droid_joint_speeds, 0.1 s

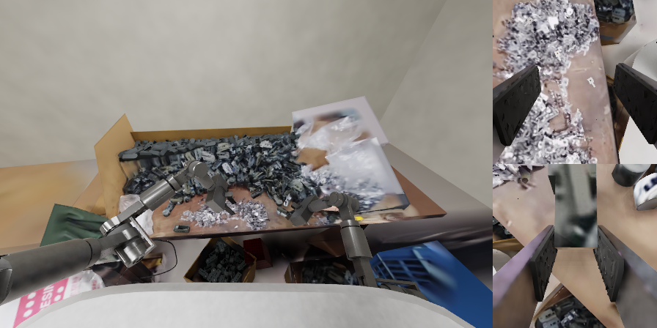R joints 127 -87 -86 -64 24 82 -54, 589 -236 57, 33 37 -87, 76 -65 1, 29. L joints -129 -94 134 -67 -46 78 49, 580 71 137, -1 -50 -86, -100 1 0, 58. Torso joints 286. Base. Camera 58 1 858, 77 0 -64, 1 -100 1

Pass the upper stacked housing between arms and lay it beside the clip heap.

[0.00, 0.00, 0.00, 0.07, 0.00, -0.10, 0.00, 1.00, 0.00, 0.00, 0.00, 0.00, 0.00, 0.00, 0.00, 0.38, 0.000, 0.000, 0.000, 0.00]
